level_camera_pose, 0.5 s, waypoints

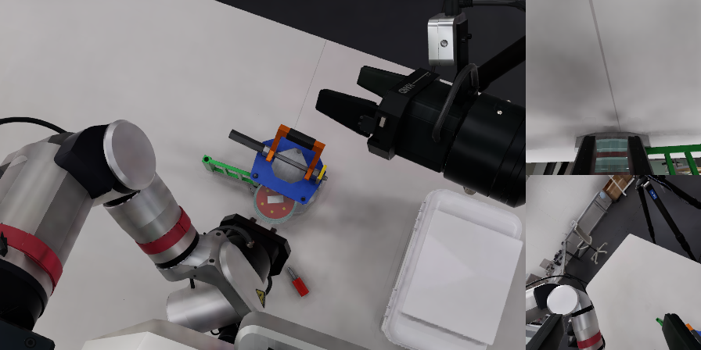R 89 606 180, -83 31 46, 52 71 48, 87. L -3 1033 70, 23 86 45, -89 0 45, 26. Camera 1067, 0 99 16, 100 0 0
R522651295417531546552571548087 L499758267523586545411500545026

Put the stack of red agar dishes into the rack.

R522651295417531546553570548088 L499758267523587544411500546020
